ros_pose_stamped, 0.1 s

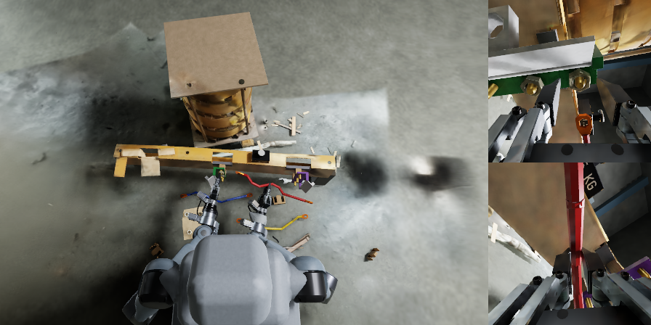R 421 -171 273, 95 -31 5, -20 -47 86, 13. L 450 80 342, 97 -24 -2, -1 -13 99, 41. Camera 57 -22 1546, 36 -2 -93, -2 -100 1
right_pose: {position: {x: 0.4208, y: -0.1707, z: 0.2728}, orientation: {x: 0.645, y: 0.242, z: 0.566, w: 0.453}}
right_gripper: {position: 0.0127}
left_pose: {position: {x: 0.4501, y: 0.0804, z: 0.3416}, orientation: {x: 0.589, y: 0.402, z: 0.469, w: 0.521}}
left_gripper: {position: 0.0415}

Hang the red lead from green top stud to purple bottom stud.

right_pose: {position: {x: 0.4208, y: -0.1706, z: 0.2726}, orientation: {x: 0.646, y: 0.242, z: 0.566, w: 0.453}}
right_gripper: {position: 0.0000}
left_pose: {position: {x: 0.4598, y: 0.0756, z: 0.3420}, orientation: {x: 0.589, y: 0.402, z: 0.468, w: 0.522}}
left_gripper: {position: 0.0109}
